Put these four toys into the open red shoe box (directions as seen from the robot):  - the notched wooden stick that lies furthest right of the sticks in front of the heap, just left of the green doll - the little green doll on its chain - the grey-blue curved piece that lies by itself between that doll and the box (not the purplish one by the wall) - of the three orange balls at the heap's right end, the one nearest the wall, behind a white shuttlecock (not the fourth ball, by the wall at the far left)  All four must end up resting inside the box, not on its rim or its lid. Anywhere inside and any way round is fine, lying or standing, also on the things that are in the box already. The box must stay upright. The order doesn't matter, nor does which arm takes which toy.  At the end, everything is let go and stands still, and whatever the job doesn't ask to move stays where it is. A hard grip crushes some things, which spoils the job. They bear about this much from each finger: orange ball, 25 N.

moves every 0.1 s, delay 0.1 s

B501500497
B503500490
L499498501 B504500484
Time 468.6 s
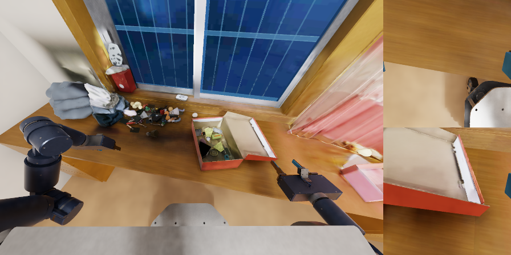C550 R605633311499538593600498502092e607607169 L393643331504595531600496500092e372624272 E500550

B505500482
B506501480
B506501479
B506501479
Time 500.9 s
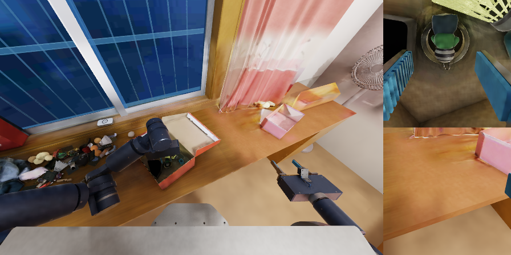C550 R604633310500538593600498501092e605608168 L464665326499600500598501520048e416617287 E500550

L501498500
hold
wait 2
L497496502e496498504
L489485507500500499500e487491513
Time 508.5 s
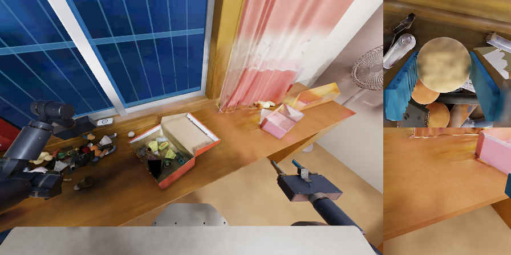C550 R604633310500538593600498501092e605608168 L342659364490597523585496553037e354607281 E500550

hold
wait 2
L504500500e501500501
L515499501499499498500e504501503
L529498501499498496500e508501507
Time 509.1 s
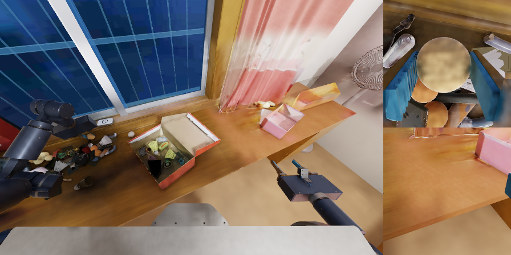C550 R604633310500538593600498501092e605608168 L345659364491597523584495554037e355607282 E500550

L543495502499497495500e512502509
L553493500497496494500e516501512
L561490498497496493500e519500514
L567487496497496493500e522500515
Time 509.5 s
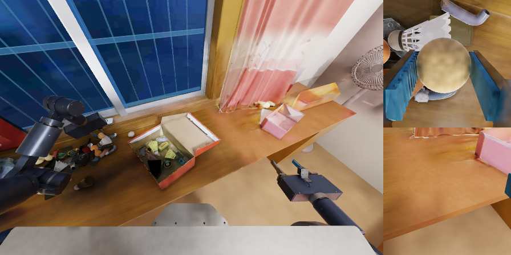C550 R604633310500538593600498501092e605608168 L371655364500598519579489561037e363607288 E500550

L569484492496496494500e525499516
L569481489496496495500e526498516
L568478486497496496500e527497516
L562477483497496497500e527496514
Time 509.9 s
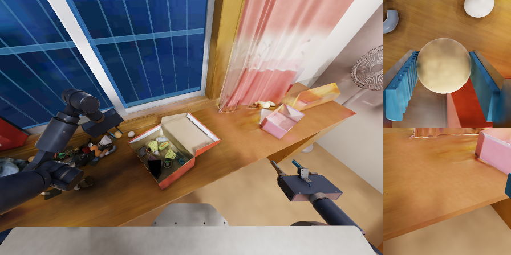C550 R604633310500538593600498501092e605608168 L397648359505599514573487567037e373606293 E500550

L556477481497497498500e526495514
L549477480498498499500e525494512
L542479481499498500500e524494510
L534481483499498500500e521494509
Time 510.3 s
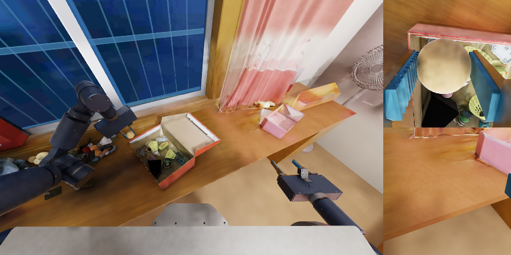C550 R604633310500538593600498501092e605608168 L418638350506599511569488571037e383604298 E500550

L527484486499498500500e517494507
L519488490e512495505
L510493494500500501500e507498503
L503498498e502500501
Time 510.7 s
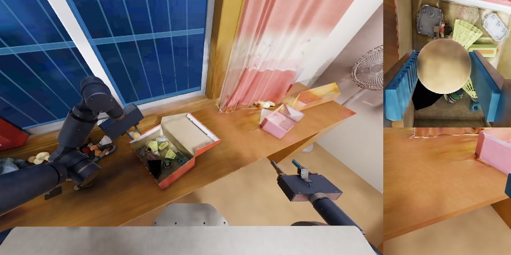C550 R604633310500538593600498501092e605608168 L427633346506599510568489573037e389602301 E500550

hold
hold
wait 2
L504506500500499499500e503505497
L514521501e512515491
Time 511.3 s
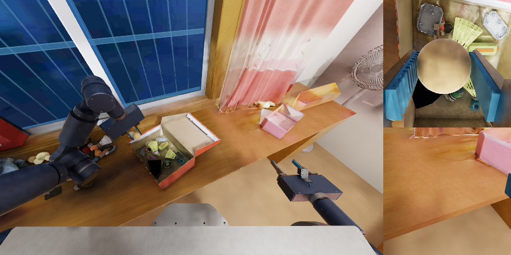C550 R604633310500538593600498501092e605608168 L427633346505599510568489573037e392605299 E500550

L526540502500499498500e523525484
L534554499e532533476
L537561494499499499500e537534470
L535560490499499500500e537530467
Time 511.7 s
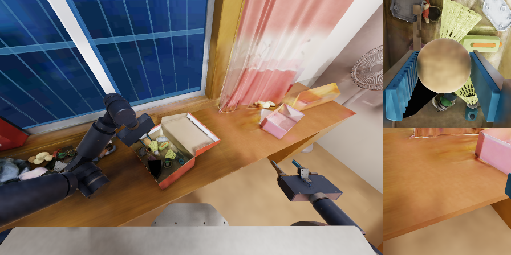C550 R604633310500538593600498501092e605608168 L441654345507599510566487574037e402615291 E500550

L532553486500501501500e534525467
L526542486500502502500e527518472
L515524491e516510483
L505509496e506504493
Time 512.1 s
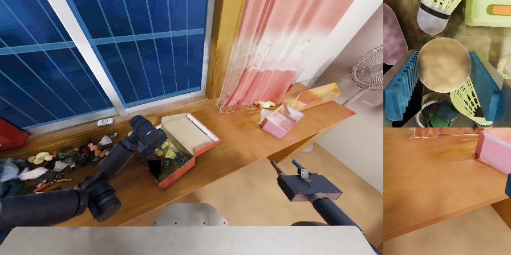C550 R604633310500538593600498501092e605608168 L451672340505599510568489573037e413623280 E500550

L501502499
hold
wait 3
L500504501
L500508502501500500500
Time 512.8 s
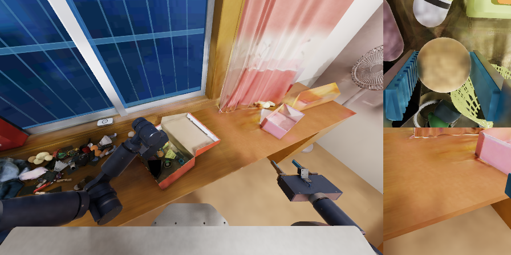C550 R604633310500538593600498501092e605608168 L452673340506599510568489573037e414624279 E500550

L500506501
L500502500500500500514
L500499500500500500513
L500493500
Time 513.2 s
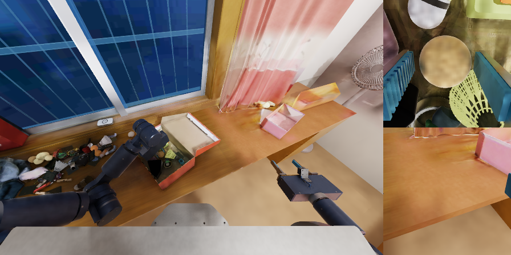C550 R604633310500538593600498501092e605608168 L452675341506599511568488573050e414624279 E500550

L500488500
L500487500
L500486500
L500486500e497495507
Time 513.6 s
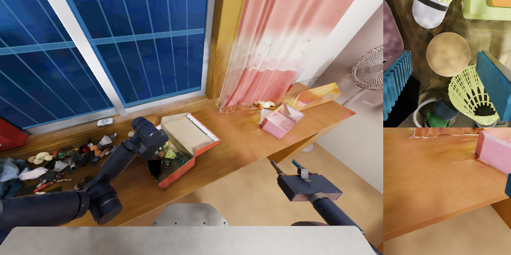C550 R604633310500538593600498501092e605608168 L452670341505599511568488572050e414623280 E500550

L500486500e496495508
L500493500
L500498501
hold
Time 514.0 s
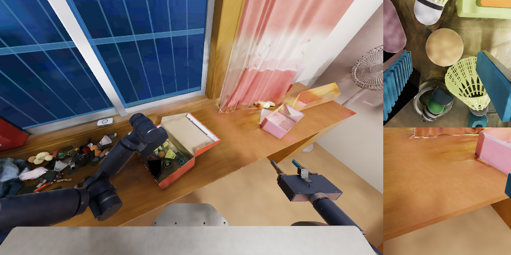C550 R604633310500538593600498501092e605608168 L452666341506599511568488572050e414621282 E500550

hold
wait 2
L498497501e497499502
L491487504500499499500e488495510
L482474508e478488519
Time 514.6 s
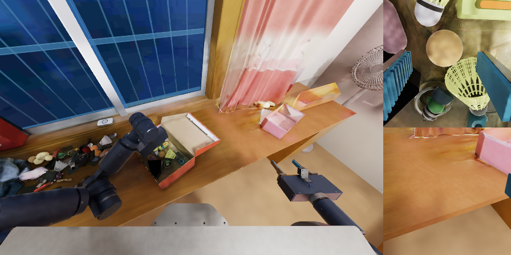C550 R604633310500538593600498501092e605608168 L450664341506599511567488573050e410619285 E500550

L475463510500499499500e470481526
L470454509e464474529
L467451506e462470528
L465451503e463468524
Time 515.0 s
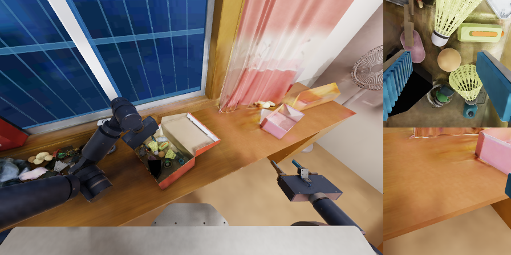C550 R604633310500538593600498501092e605608168 L436643345507599510566487574050e396609296 E500550

L468455500500502501500e468470519
L473464498e474474514
L484479498501500501500e484484507
L494492499e494494503
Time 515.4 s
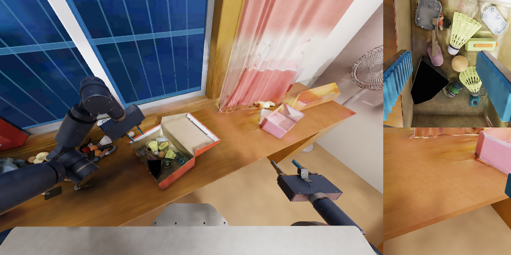C550 R604633310500538593600498501092e605608168 L427630344506599511567488573050e387601301 E500550

hold
hold
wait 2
L497501504500496499500e500500500
L490504515500485497500e501504497
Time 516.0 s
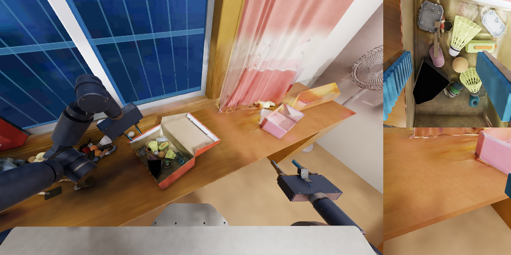C550 R604633310500538593600498501092e605608168 L427630345506599511566487574050e386601301 E500550

L478508527500472494500e501508495
L464516534500460493500e501512491
L451526533498452493500e502515489
L439536526496448494500e503517487
